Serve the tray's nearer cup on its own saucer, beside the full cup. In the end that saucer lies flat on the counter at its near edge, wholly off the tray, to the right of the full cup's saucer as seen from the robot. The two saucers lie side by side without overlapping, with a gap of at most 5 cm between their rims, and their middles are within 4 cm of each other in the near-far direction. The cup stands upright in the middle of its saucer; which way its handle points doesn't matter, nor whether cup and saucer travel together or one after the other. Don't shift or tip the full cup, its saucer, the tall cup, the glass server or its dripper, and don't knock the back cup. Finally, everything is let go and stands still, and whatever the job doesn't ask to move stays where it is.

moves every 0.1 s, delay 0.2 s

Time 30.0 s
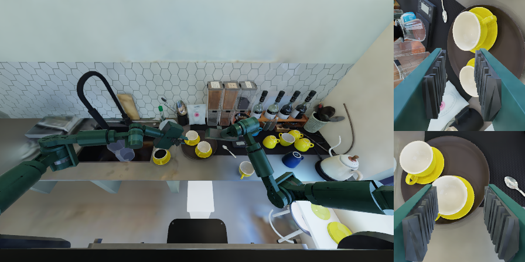C549 R526657375487582555599517499036e572626283 L483657370563571532437570467023e370596320 E500548

R500518500e500518500 L500518501e500518500
R500518500e500518500 L500518500e500518500
R500518500e500518500 L500518500e499518500
R500518499e500518500 L500518500e500518500
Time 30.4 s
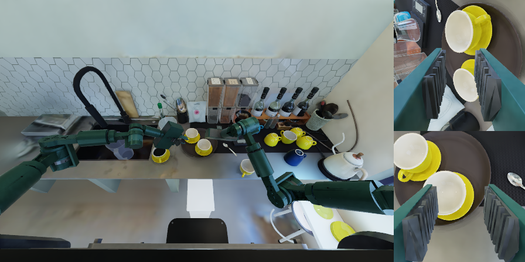C549 R525659376487582555599517499036e572627284 L482659370563571532437570467023e370598320 E500548

R500518500e500518500 L500518500e499518500
R500518500e500518500 L500518500e499518500
R500518500e500518500 L500518500e500519500
R500518500e500518500 L500518500e499518500
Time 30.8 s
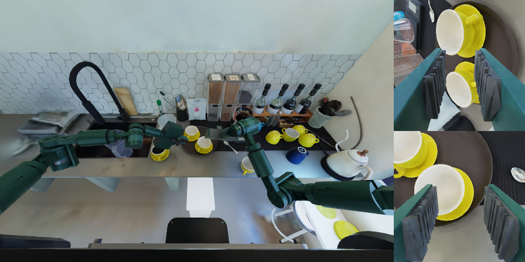C549 R523659370486582555599517500036e571628279 L481659364562571532437570466023e369598313 E500548

R501518500e500518500 L500519500e499518500
R501512500e500512500 L500512500e500512500
R500506500e500506500 L500506500e499506500
R500503500e499503501 L500503500e499503500
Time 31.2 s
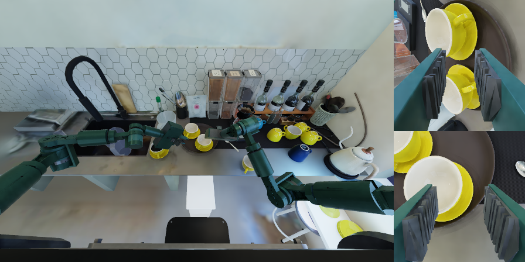C549 R526659375486583555599517500036e574627283 L484659369562571532437570467023e372598318 E500548

R500503500e499504501 L500503500e499504500
R500503500e499504501 L500503500e499504501
R500503500e499505502 L500503500e499504501
R500503500e499506502 L500503500e499504502
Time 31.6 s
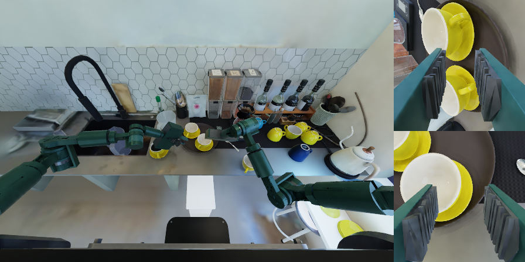C549 R527659375486583555599517499036e574628283 L484660369562571532437570466023e372598318 E500548

R500503500e498507502 L500503500e498504502
R500504500e499505501 L500504500e499504501
R501502500e499503501 L500503500e499503500
R500502500e499503501 L500503500e499503501
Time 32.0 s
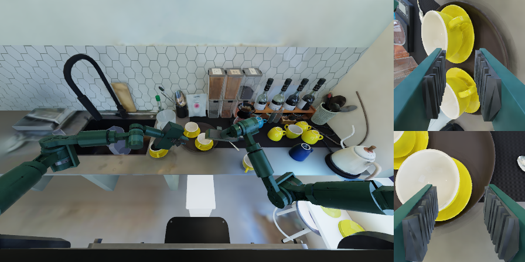C548 R527659374487583554599517498036e574627282 L485658369563571531437570468023e372597319 E500548

R500503501e499504502 L500503500e499503501
R500503501e499505502 L500503500e499504501
R500503500e498506502 L500503500e499504502
R500503500e499505501 L500503500e499504501
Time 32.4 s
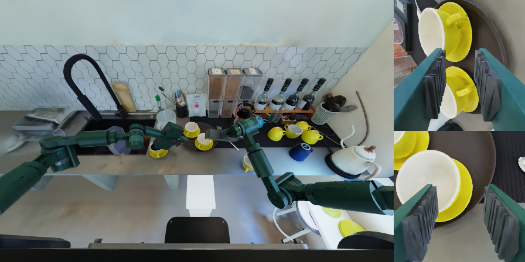C548 R527659374487583555599517498036e574627282 L484659369563571531437570467023e372598319 E500548

R501502500e500503501 L500502500e499503500
R500503500e499504501 L500503500e499503500
R500503500e499504501 L500503500e499503501
R500502500e499505501 L500503500e499503501
